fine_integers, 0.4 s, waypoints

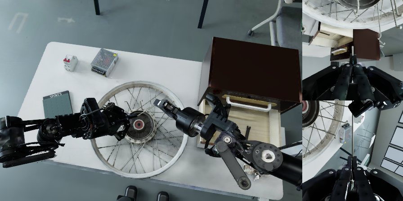R 407 17 290, 47 73 -49, 5 53 85, 3. L 353 93 256, 47 -67 -57, 81 58 -1, 2. Camera 155 -5 950, 36 7 -93, 18 -98 0
40680,1725,29030,3917,23804,12972,277,35292,9308,25622,10178,19888,-5413,191

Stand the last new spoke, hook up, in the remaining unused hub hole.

40573,1852,29028,3894,23793,13022,0,35277,9273,25590,10183,19897,-5432,1590
